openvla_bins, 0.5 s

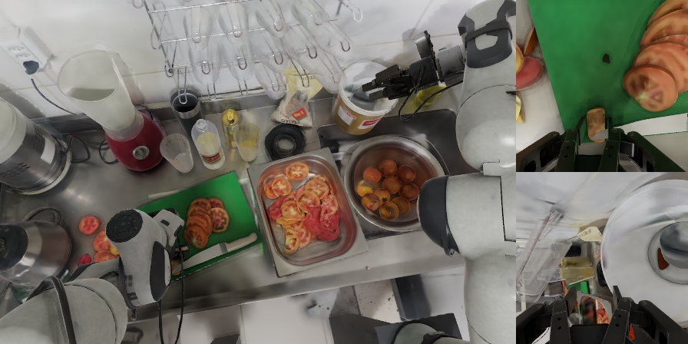R 313 -223 886, -80 20 56, 60 20 78, 57. L -246 255 904, 3 44 90, 96 -25 10, 36. Camera 1207, 0 -35 -94

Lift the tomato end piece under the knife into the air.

127 129 127 127 126 127 163 128 128 128 128 128 128 105
